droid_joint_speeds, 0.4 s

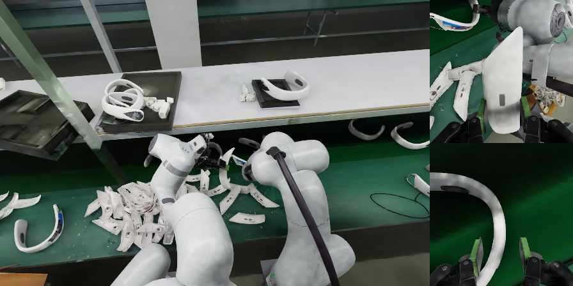R joints 18 35 -18 -132 15 197 15, 635 -330 48, 53 -19 -82, -39 -92 -4, 52. L joints 50 -47 -61 -143 -89 97 53, 408 -43 320, 9 -72 -69, -47 -64 60, 46. Camera -81 21 1073, 64 -4 -76, -10 -99 -3

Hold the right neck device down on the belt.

[-0.03, 0.16, 0.01, 0.15, 0.01, -0.01, 0.01, 0.40, 0.00, 0.00, 0.00, 0.00, 0.00, 0.00, 0.00, 0.92]
